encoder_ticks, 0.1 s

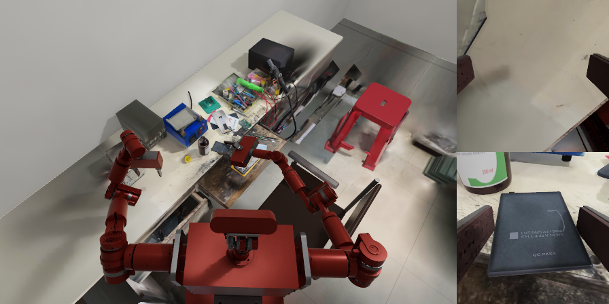R joints 158 -99 -136 -25 96 43 -67, 606 80 14, 39 83 -40, 90 -43 1, 65. L joints -139 -71 115 -112 -54 140 -52, 404 408 89, 2 -1 -100, 0 -100 1, 94. Camera -166 29 1185, 54 2 -84, 3 -100 0
3848,925,500,1764,3146,2536,1289,65,465,1236,3361,773,1431,3642,1461,94

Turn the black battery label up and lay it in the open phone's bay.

3849,925,500,1765,3147,2536,1287,24,465,1236,3361,773,1431,3642,1461,93
